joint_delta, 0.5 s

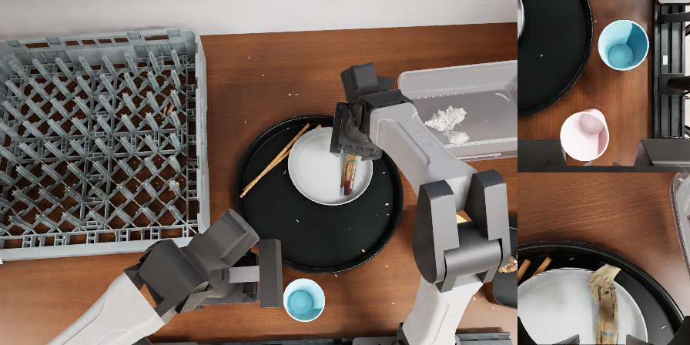R joints 11 116 84 -42 7 20, 397 -175 56, 29 -6 -95, -19 -98 1, 50. L joints -49 65 57 -65 10 40, 128 95 158, 5 -32 -95, -100 0 -5, 20. Camera 37 17 902, 36 1 -93, -3 -100 -2

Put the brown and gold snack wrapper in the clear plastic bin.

R488557462567479482498 L500500500500500500499
